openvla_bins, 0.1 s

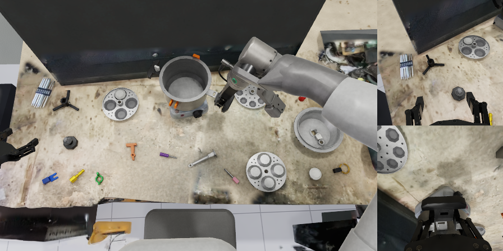R 96 -81 796, -20 22 95, -47 83 -29, 30. L -443 31 712, 28 -52 81, 94 34 -11, 72. Camera 849, 0 -34 -94

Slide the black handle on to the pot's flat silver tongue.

129 128 128 129 127 127 0 128 128 128 128 128 128 255
